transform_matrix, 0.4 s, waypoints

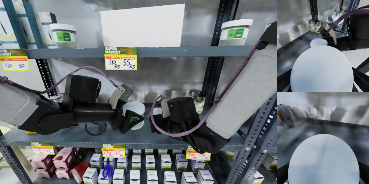R 338 -78 84, 88 32 -36, 34 -94 -2, 74. L 253 23 165, 48 -82 -31, -86 -51 -1, 75. Camera -80 -4 377, 93 4 -37, 3 -100 -1
right matrix: 0.346 0.338 0.876 0.338 0.107 -0.941 0.321 -0.078 0.932 -0.017 -0.362 0.084; gripper: 0.074
left matrix: 0.147 -0.863 0.484 0.253 -0.275 -0.506 -0.818 0.023 0.950 -0.012 -0.312 0.165; gripper: 0.075

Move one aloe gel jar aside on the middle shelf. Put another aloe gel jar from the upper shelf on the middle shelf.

right matrix: 0.364 0.337 0.868 0.337 0.125 -0.941 0.313 -0.080 0.923 -0.005 -0.385 0.077; gripper: 0.033
left matrix: 0.146 -0.828 0.541 0.329 -0.242 -0.561 -0.792 0.039 0.959 -0.015 -0.283 0.090; gripper: 0.034
